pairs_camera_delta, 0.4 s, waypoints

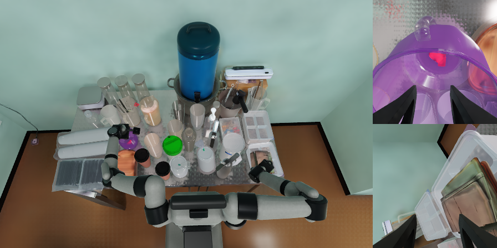R 467 235 1170, 65 -19 73, -39 74 55, 47. L -405 82 1380, -1 41 91, 1 91 -41, 38. Camera 1353, -2 -49 -87

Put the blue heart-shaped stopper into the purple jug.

R: position x=+0 y=+0 z=+0 grip=+1 | L: position x=+0 y=-12 z=-54 rotation rx=-0.3 ry=+0.3 rz=+2.9 grip=+9
